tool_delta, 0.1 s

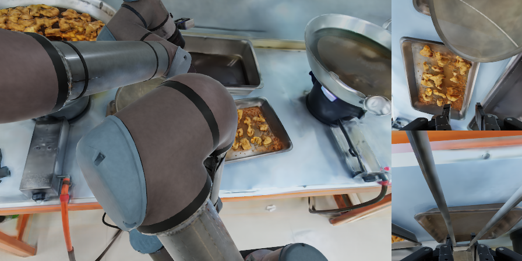R -34 737 368, -9 56 82, -100 -6 -7, 26. L 80 569 627, 56 82 7, -38 18 91, 38. Camera 829, 14 81 57, 99 -17 0

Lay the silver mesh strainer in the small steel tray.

R517512494500500501474 L499502499503501502501
